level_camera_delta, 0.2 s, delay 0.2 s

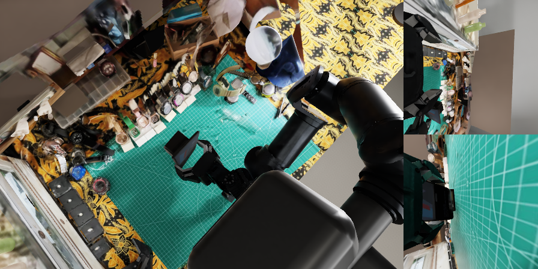R -48 1004 141, -66 55 50, -64 -8 -76, 93. L -203 772 -106, -56 28 78, 81 -1 58, 107. Camera 1048, 0 98 20, 100 0 0

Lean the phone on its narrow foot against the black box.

R497511502500500500493
